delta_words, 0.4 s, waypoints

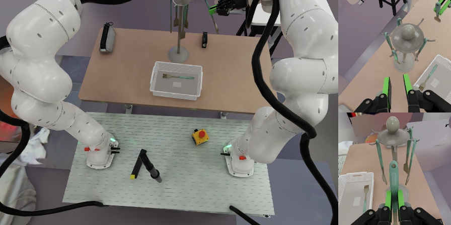R 215 622 833, -84 51 16, 19 1 98, 13. L -48 538 823, 44 81 39, 65 0 -76, 27. Camera 980, 0 91 40, 100 0 0

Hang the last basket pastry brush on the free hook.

R left 26 away 12 tipaway 1 ccw 3 close 12 L left 11 down 60 near 52 tipnear 4 cw 9 tipleft 5 close 1
